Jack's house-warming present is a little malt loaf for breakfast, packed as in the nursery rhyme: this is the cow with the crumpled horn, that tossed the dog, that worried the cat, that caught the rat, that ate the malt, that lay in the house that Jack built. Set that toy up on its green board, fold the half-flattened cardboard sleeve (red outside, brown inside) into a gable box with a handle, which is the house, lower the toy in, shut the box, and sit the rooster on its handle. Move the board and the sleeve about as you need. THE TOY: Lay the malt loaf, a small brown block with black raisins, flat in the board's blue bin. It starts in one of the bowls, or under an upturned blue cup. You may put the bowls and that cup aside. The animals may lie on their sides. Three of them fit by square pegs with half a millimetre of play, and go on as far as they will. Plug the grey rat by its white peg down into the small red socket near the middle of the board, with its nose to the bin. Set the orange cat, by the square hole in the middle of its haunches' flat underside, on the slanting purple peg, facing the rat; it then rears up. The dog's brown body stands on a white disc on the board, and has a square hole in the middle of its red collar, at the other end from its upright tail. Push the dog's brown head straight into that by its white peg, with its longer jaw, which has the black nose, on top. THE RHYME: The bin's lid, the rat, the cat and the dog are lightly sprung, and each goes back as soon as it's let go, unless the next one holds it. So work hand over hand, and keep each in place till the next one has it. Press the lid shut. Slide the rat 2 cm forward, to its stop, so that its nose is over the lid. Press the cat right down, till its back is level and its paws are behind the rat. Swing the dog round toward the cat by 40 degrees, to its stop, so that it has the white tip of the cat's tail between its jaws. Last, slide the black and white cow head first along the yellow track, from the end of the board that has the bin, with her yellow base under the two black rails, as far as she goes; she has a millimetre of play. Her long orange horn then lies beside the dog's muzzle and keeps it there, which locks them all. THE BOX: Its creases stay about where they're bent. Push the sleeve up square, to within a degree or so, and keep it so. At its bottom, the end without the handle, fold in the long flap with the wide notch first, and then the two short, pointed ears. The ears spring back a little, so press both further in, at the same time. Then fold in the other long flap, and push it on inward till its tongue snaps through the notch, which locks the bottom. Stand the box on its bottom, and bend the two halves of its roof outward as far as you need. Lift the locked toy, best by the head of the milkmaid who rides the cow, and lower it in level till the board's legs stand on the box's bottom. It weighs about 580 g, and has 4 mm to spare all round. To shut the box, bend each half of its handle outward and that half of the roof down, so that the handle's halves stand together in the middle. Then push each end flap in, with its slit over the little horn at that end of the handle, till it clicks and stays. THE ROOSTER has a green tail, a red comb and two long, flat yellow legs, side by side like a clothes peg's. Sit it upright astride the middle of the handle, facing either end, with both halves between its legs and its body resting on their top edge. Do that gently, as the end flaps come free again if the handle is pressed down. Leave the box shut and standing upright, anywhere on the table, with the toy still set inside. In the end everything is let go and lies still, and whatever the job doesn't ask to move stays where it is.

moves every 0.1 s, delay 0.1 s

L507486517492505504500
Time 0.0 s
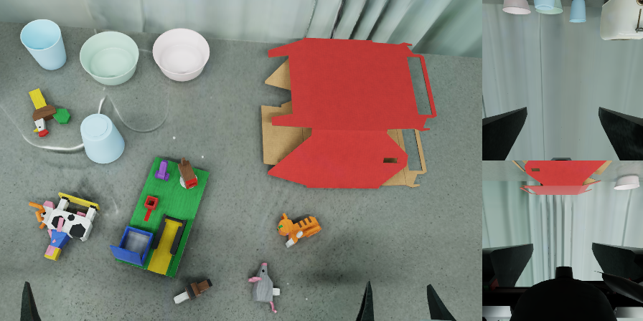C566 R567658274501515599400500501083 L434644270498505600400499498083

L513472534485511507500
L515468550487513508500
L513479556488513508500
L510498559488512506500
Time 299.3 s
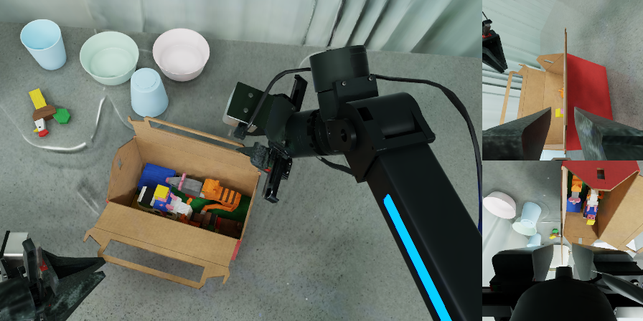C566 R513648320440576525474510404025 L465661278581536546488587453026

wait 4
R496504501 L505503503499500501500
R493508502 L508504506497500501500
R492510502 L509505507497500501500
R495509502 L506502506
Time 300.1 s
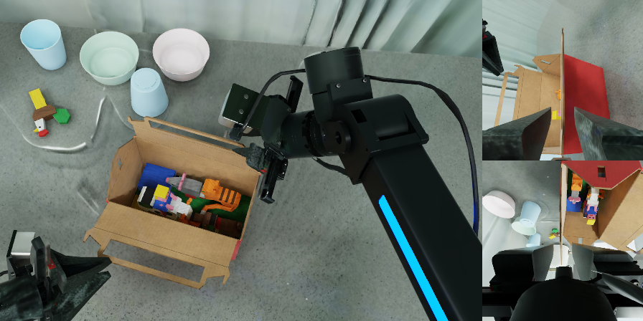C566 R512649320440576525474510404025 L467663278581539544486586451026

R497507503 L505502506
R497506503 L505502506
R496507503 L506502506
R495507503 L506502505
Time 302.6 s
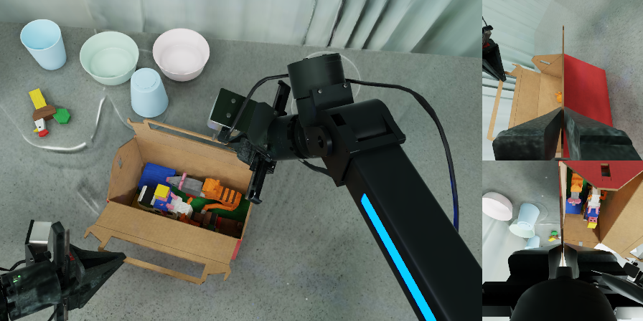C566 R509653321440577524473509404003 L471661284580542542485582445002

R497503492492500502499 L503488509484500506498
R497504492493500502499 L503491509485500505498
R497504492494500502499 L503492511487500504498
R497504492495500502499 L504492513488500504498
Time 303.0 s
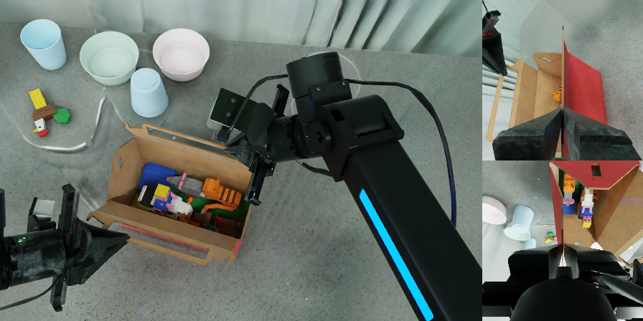C566 R508654319439577519473503404003 L473657289578554533481570431002

R497506491495500502499 L504493513488500504498
R497507490495500502499 L504495512488500504498
R497507491495500502499 L504496513488500504498
R497507492496500502499 L504497514488500504498
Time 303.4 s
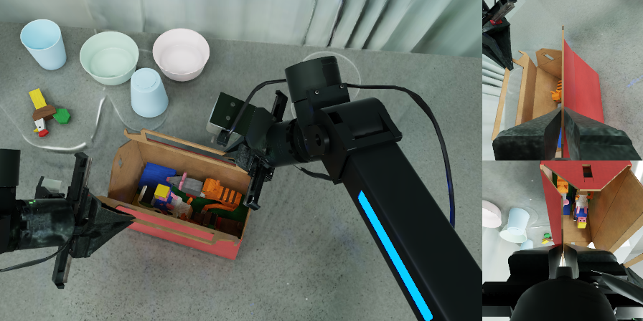C566 R508655317438577517473499404003 L474654294575560526478560423002

R497507492496500502499 L504497514488500504498
R497507493496500502499 L504499514488500504498
R498507494496500501499 L504501514488500504498
R497508494496500502499 L504502514488500503498
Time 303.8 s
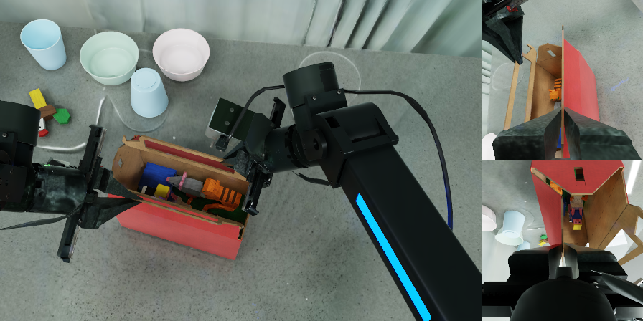C566 R507657315437577514473496404003 L476653301572568515476545414002

R497509493495500502499 L504502514488500503498
R497510494495500502499 L503505513488500504498
R498510495495500502499 L503506512488500504498
R498511494495500502499 L503507512488500503498
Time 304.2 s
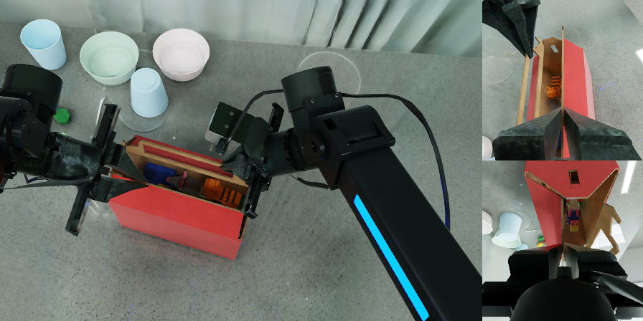C566 R507659313436576511473492404003 L478654307569572504474530408002

R498510495496500502499 L503507512488500503498
R498510496497500501499 L503509510491500503498
R498511496497500501499 L502511508493500502498
R498511496497500501499 L502512507495500502498
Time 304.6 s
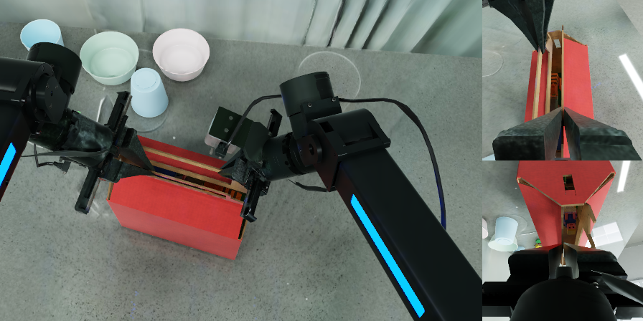C566 R506661312436576509473489404003 L479657311567574496473520406002

R498511497 L502513507495500501498
R499509498 L501508504496500501498
R499508498 L500508502
R499508498 L500508501
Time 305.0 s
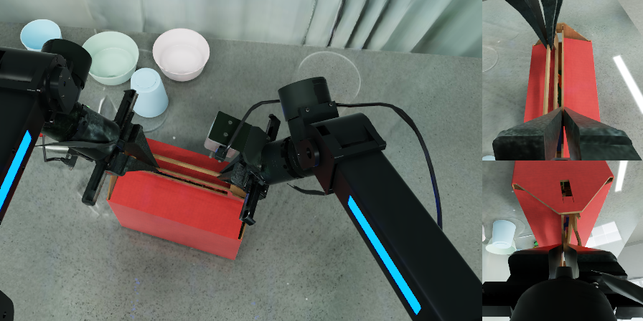C566 R506664311435576508473487404003 L480660313566575493473515405002

R499509498 L500510501
R499507499 L500509501
R499506499 L500508500
R499507499 L500509500
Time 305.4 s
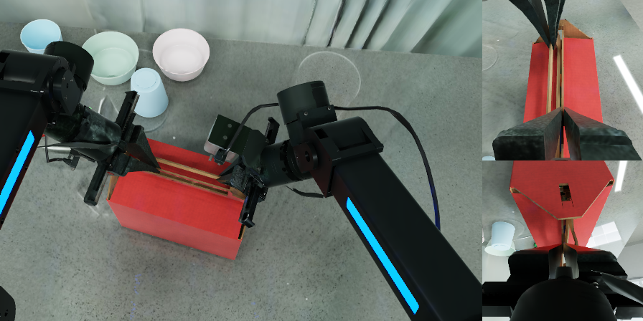C566 R506665311435576508473487404003 L480663314566575493473515405002

R499508499 L500511500
R499507499 L500511500
R499506499 L500508500
R499504500 L500505499
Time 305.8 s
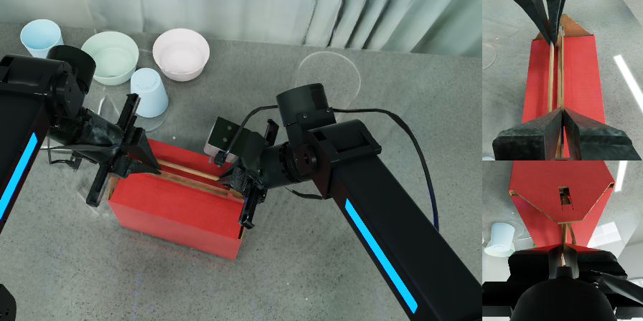C566 R506666311435576508473487404003 L480665314566575493473515405002

R499504500 L499503499
R499504499 L499503499
R499503499 L499503499
R499503500 L499503499
L500502499
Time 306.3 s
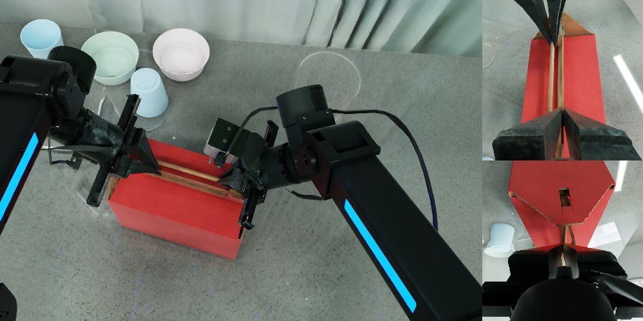C566 R506667311435576508473487405003 L480665314566575493473515405002

hold
hold
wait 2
R500500500500500500514 L499499500500500500514
R500500499500500500507 L498498501500500499507
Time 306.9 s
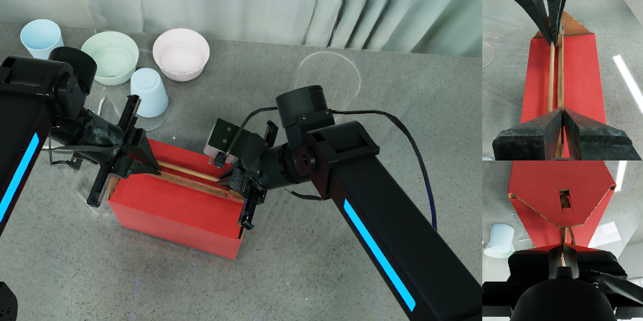C566 R506667311435576508473486405005 L480666314566575493473515405004

R509490498 L489488502
R519480497 L481477503
R524469496501497501500 L480473504510508499500
R523464495502495502500 L483474504519515499500
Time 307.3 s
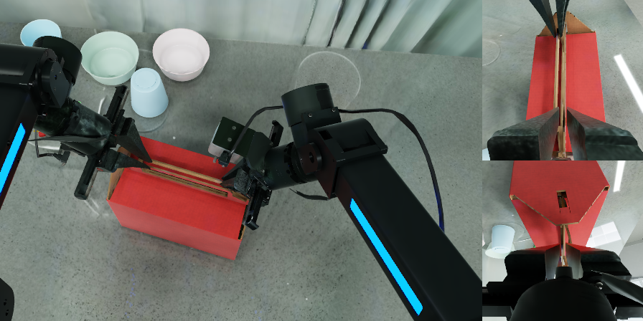C566 R510662310435576507473486405008 L474660317566575495472518406008

R531475488506487506493 L489481505527521500491
R538486481510480510493 L491483507531523500491
R535515481511481511500 L492486509534523501500
R528538484510485510500 L492490510534523502500
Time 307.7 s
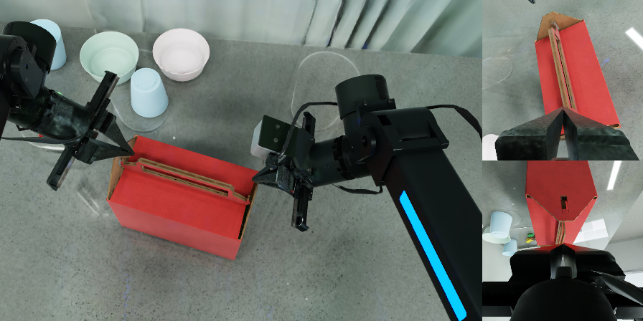C566 R523658307427569503489492401000 L470655319566576503451545426000

R512529491508490506500 L492492509535524503500
R503508498506495504500 L492493509535524504500
R499494501504497503500 L492494509535524506500
R500495499 L492495509536523506500
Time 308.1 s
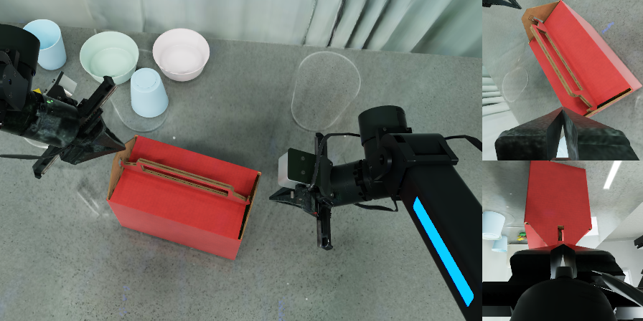C566 R526666305424565501497498400000 L467655322564576514432564463000

R500497498 L492496508536523507500
R501496498 L491496508536523508500
R501497499 L491497507536523510500
R501497500 L492499506535523511500
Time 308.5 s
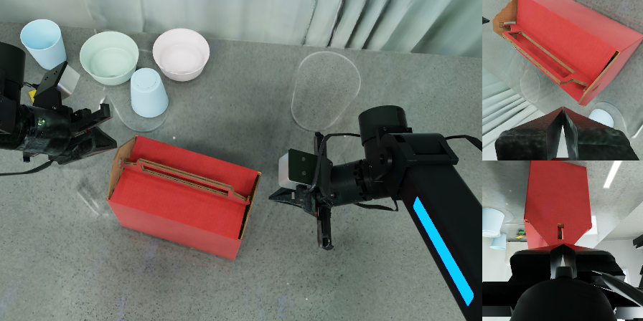C566 R526666305423564500498498400000 L464655324563574524423564502000

L492500506535523512500
L492500505535523513500
L492503503535522514500
L492505503536522515500
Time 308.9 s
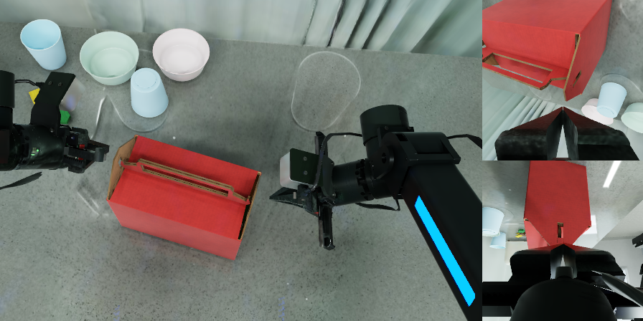C566 R526666305423564500498498400000 L460659324559572537422540548000

L492508502535521516500
L492509502535521516500
L496502504524514510500
L499493506514507505500
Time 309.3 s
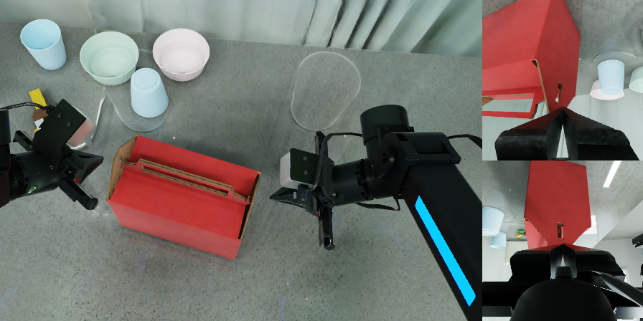C566 R526666305423564500498499400000 L458664322556568546430510571000

L502489505508503501500
L502491502505502500500
L502493501504502500500
L503493501504502500500
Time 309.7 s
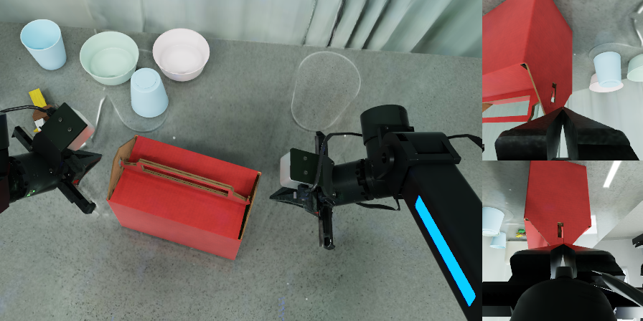C566 R526666305423564500498499400000 L458663323556567549432503573000

L502494501503502499500
L502496501
L502498500
hold
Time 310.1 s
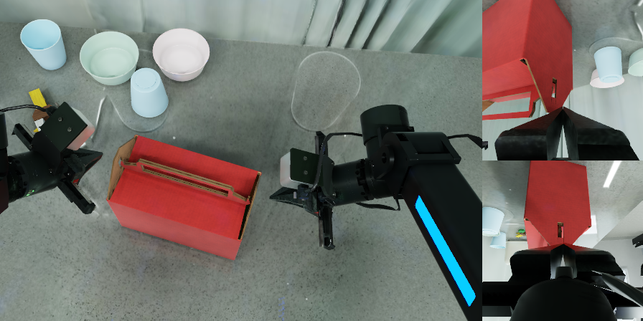C566 R526666305423564500498499400000 L458662323557565550433501574000

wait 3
R492503500 L506503502
R484506501 L513507505
R479506502 L517507502
R481505503 L515507498
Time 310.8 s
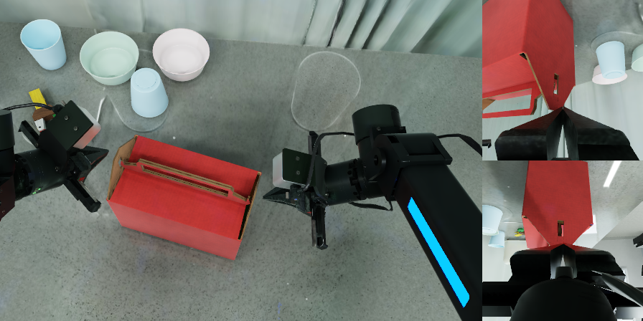C566 R521666305423563500499499400000 L463662324558564550435501576000

R490505503 L508504498
R492506503 L507503499
R492506504 L507503498
R491505504 L508504497
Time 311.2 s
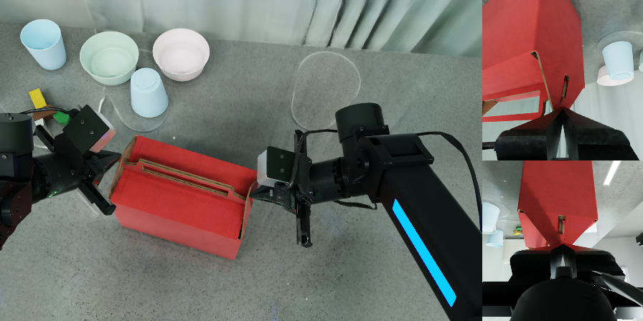C566 R517667306422563500499498400000 L466663324558565550434501575000

R494505503 L507503498
R495505503 L506503499
R494506504 L506504498
R494507504 L506505497
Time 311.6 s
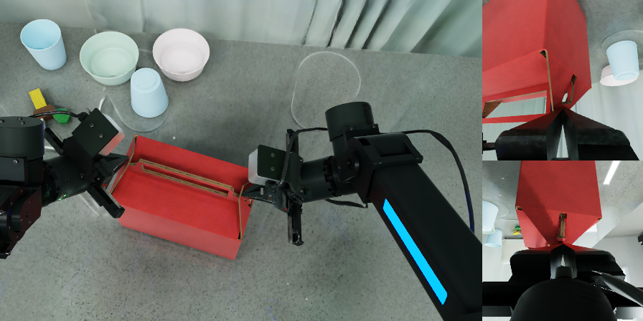C566 R515668306422563500499498400000 L469664323558565550434501575000

R495507504 L505504498
R498505503 L502503499
R499504502
R500503502
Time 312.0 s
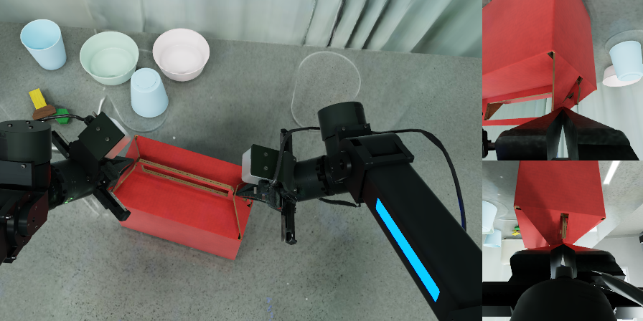C566 R513669307422563499499498400000 L470665322558564550434501575000

R500503502
R501503502
R501504502
R500503501
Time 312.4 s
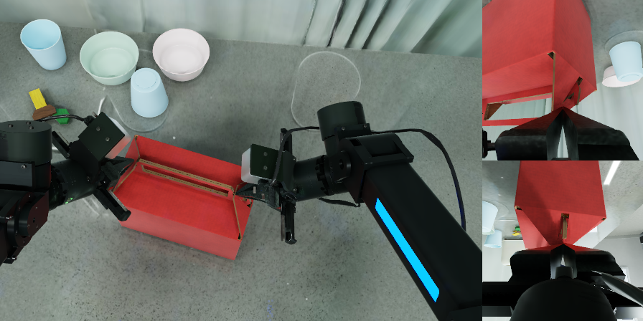C566 R513669307423563500499498400000 L470665322558565550434501575000

hold
hold
hold
hold
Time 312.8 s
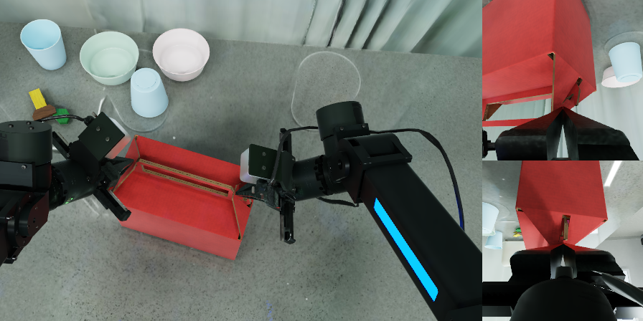C566 R513669307423564500498498400000 L470665322557565550433501575000

R510492497496504500500 L487492506498498500500
R520483493492507501500 L473484513497496500500
R516485494487512502519 L474487514497494500517
R506493497484515503519 L485498509495494500517
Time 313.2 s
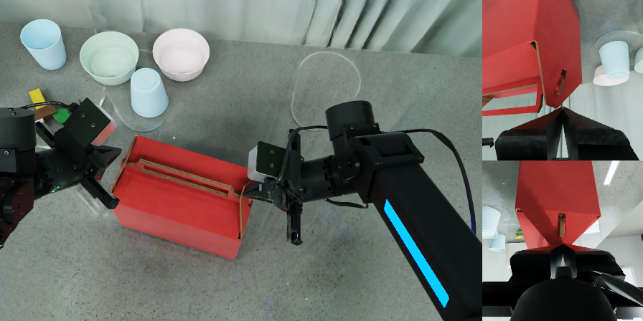C566 R518665306423564502490491401005 L462660327554565553429502571003

R497498498479519504521 L494504505495495500531
R496499499476521504509 L495502505496496500521
R496497500473524505500 L485504516493488501517
R496497500471527506500 L475507526489480502507
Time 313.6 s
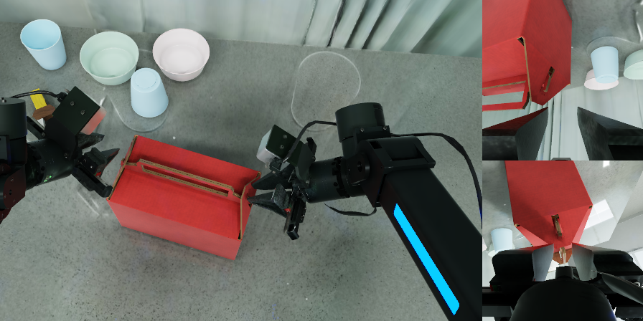C566 R518665306423563505466465413026 L460660329551569552425506565037

R495498500470528507500 L464517533485471503500
R495497502470528507500 L459526534484466502500
R495497502469527507500 L455535531485464502500
R496497501469527507500 L453539529486463503500
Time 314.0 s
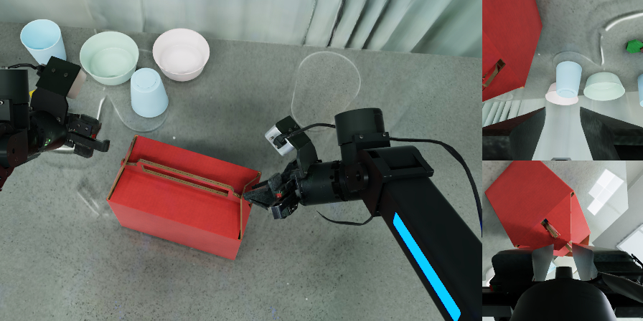C566 R516665306421561509446438443026 L449667341531578554407511536039

R496497500469527508500 L453543525488463503500
R496497501470527508500 L453546521490463503500
R496496502470526509500 L455550516493465504500
R496496502470526509500 L456552513495466505500
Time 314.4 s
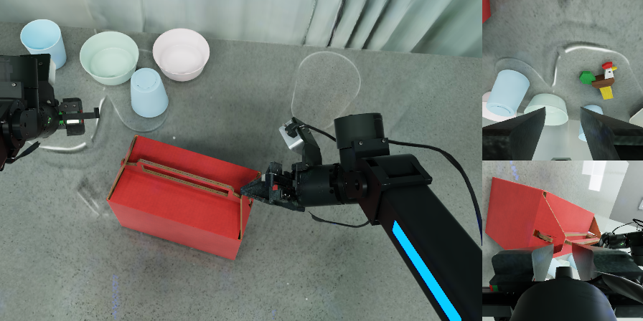C566 R514663306420559513441420498026 L430685349501587549401509486039

R497497501469526509500 L459553511497469505500
R497496501470525509500 L461554509498471506500
R497496502470525509500 L473534505500481504500
R496496502469525510500 L486514502500491502500
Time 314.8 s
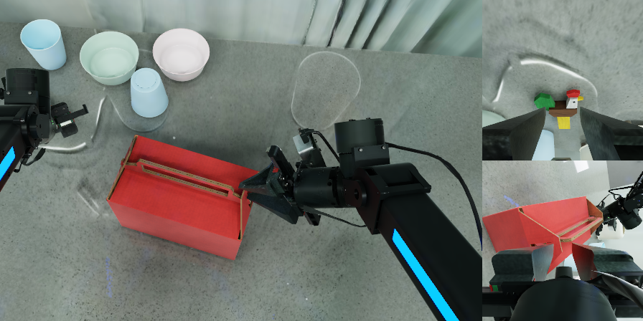C566 R512662307419556518456423546026 L418705351480589541411501454039

R497497501469525510500 L495499503502497501500
R497497501469524510500 L496500502
R497497501469524511500 L496502499
R497496501468524511500 L496500501
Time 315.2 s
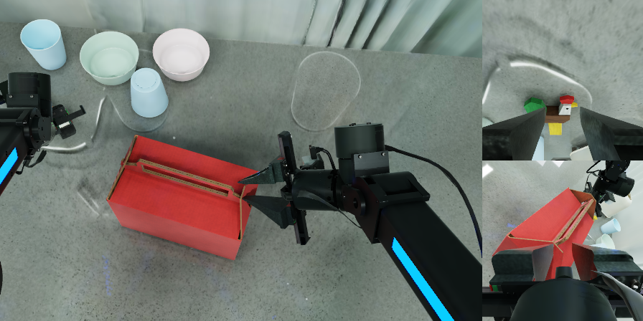C566 R511661309419554521484444582026 L418704352479588543412502453039

R497496500468524512500 L497500500
R497496500468523512500 L497501500
R498496500468523512500 L498501500
R498496500468523512500
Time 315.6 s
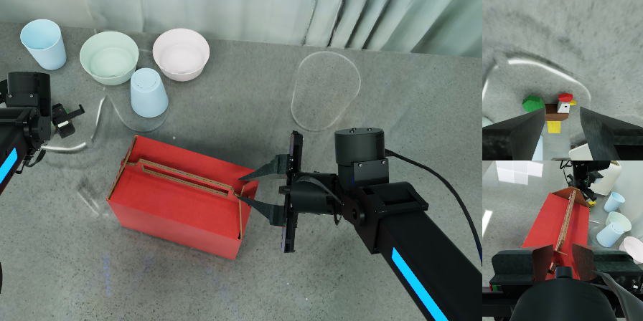C566 R511660310418552524517481597026 L417704352478588543412502452039

R499497500479515508500
R499499501491507504500
R500500500498502501500
hold
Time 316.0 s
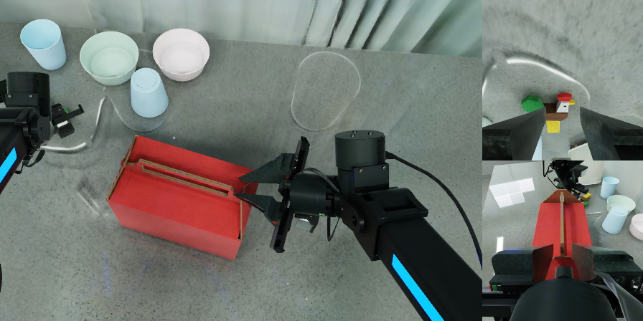C566 R510659311418551526530499595026 L417704352478588543412502452039

hold
hold
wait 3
L499507502
L497511504
